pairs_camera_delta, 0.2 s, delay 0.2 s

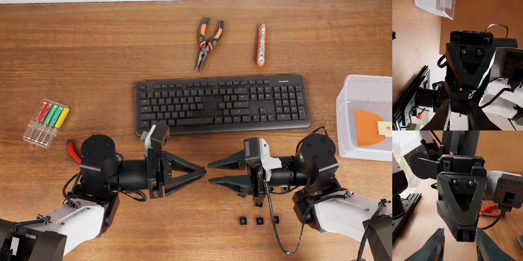R 35 80 737, -100 3 1, -2 -91 42, 27. L 0 81 745, 100 -2 8, 7 -48 -88, 15. Camera 897, 1 -36 -93

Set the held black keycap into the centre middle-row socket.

R: position x=+20 y=+9 z=+18 rotation rx=-1.4 ry=+15.6 rz=-1.5 grip=-1 | L: position x=+0 y=-33 z=+24 rotation rx=+5.8 ry=-14.7 rz=+6.4 grip=-3
